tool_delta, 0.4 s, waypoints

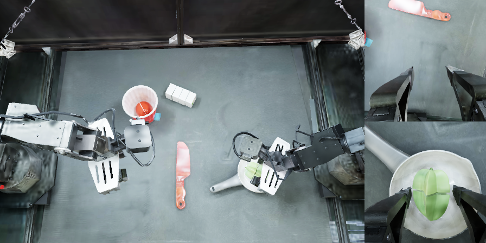R 203 926 184, -32 94 5, 42 9 90, 57. L -144 733 160, 30 95 -2, 24 -9 -97, 47. Camera 948, -1 94 34, 100 1 0

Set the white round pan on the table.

R502500497500500500501 L496497513501496499501
